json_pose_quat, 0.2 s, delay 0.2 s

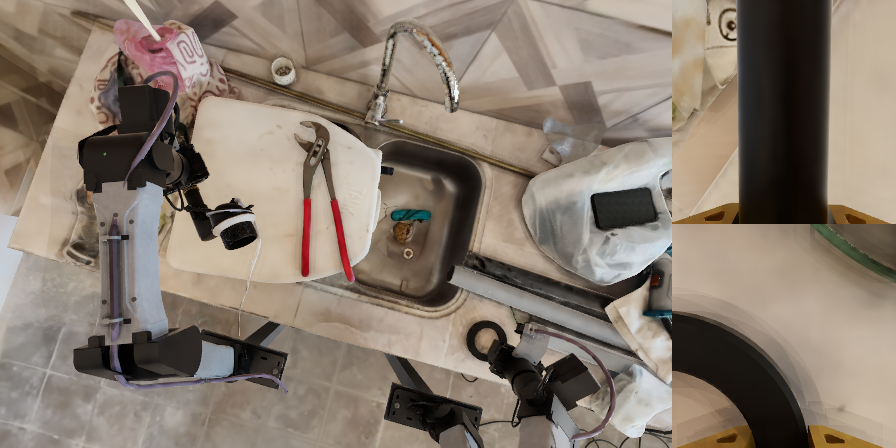R 183 -349 19, 31 -4 -95, -13 -99 0, 16. L 356 392 211, 13 24 -96, 65 -75 -10, 27. Camera 258 67 858, 12 3 -99, 26 -97 0
{"right": {"position": [0.183, -0.349, 0.019], "rotation": [0.012, 0.985, -0.065, 0.158], "gripper": 0.016}, "left": {"position": [0.356, 0.392, 0.211], "rotation": [0.092, -0.931, -0.338, -0.101], "gripper": 0.027}}

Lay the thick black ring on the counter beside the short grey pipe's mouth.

{"right": {"position": [0.183, -0.345, 0.019], "rotation": [0.006, 0.984, -0.063, 0.165], "gripper": 0.001}, "left": {"position": [0.356, 0.391, 0.211], "rotation": [0.092, -0.932, -0.337, -0.100], "gripper": 0.000}}
